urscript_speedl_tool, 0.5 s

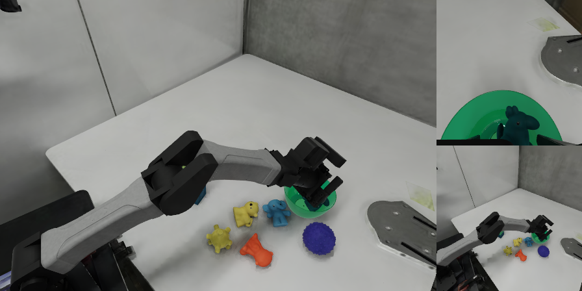R 281 635 475, 70 62 36, 45 0 -89, 73. Camera 718, 0 69 73, 100 0 0

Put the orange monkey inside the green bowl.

speedl(in_tool([0.079, 0.005, -0.065, -0.06, 0.05, 0.10]), a=5)
rq_move(4)
